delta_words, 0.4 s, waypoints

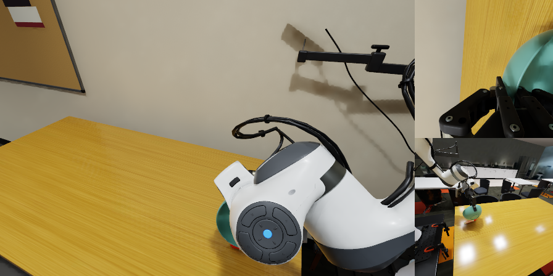R 117 427 390, 15 64 75, -12 77 -63, 9. Camera 612, 0 53 85, 100 0 0

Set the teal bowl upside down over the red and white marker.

R right 11 up 18 near 21 tipaway 21 ccw 3 tipright 3 close 9
